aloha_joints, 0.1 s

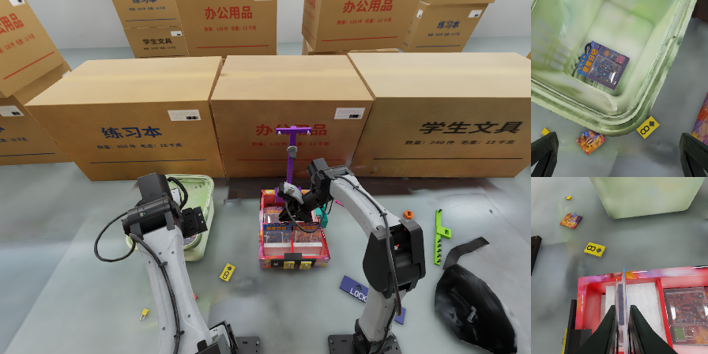R joints 14 107 94 -69 -51 -66, 332 20 196, -10 78 -62, 98 -2 -18, 12. L joints 24 73 87 -78 1 2, 248 311 273, 42 17 -89, 38 -93 0, 94. Camera -71 69 822, 68 1 -73, -1 -100 -2
[0.425, 1.269, 1.526, -1.364, 0.014, 0.035, 0.95, 0.253, 1.872, 1.648, -1.202, -0.890, -1.144, 0.12]

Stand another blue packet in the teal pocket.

[0.425, 1.269, 1.526, -1.364, 0.014, 0.035, 0.96, 0.253, 1.876, 1.655, -1.211, -0.890, -1.153, 0.11]
